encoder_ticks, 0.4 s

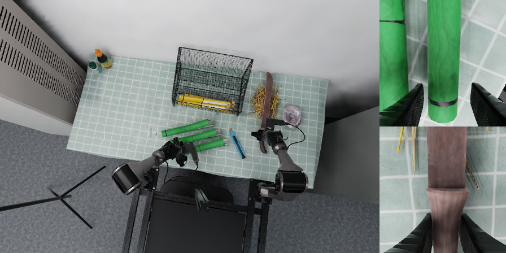R joints 4 92 -38 -7 28 14, 279 -285 26, 19 -4 -98, -6 -100 3, 26. L joints -44 82 -29 -15 31 36, 140 124 39, 6 -17 -98, -94 -35 1, 47. Camera 40 73 1308, 19 2 -98, 11 -99 0
2092,3094,1616,1966,2366,2204,26,1547,2982,1721,1881,2402,2458,47

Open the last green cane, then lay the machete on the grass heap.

2087,3112,1620,1986,2341,2192,0,1573,2846,1633,1905,2586,2440,48
